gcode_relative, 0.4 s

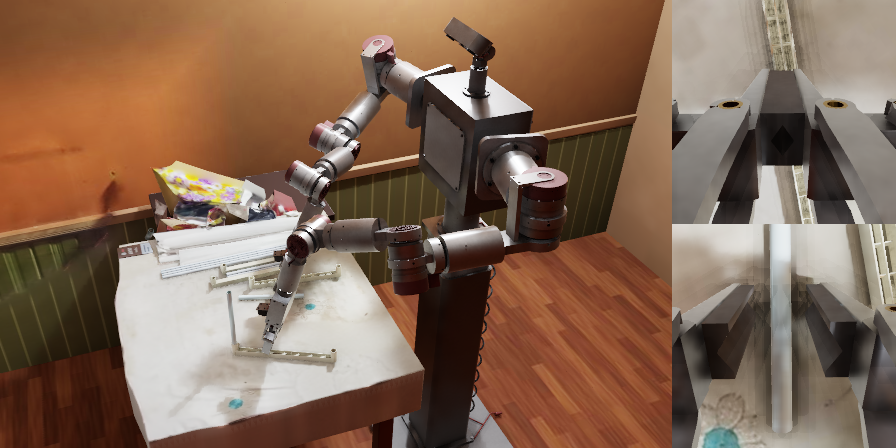R 484 -49 22, 37 -6 -93, -30 -95 -6, 29. L 572 166 38, 22 -16 -96, -59 -80 -1, 0. Camera 868 1472 1321, -28 -77 -56, -94 34 0

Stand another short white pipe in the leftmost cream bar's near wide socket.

T1 G91 G1 X-0.9 Y0.6 Z-2.3 A0.0 B0.0 C0.0 S29.9
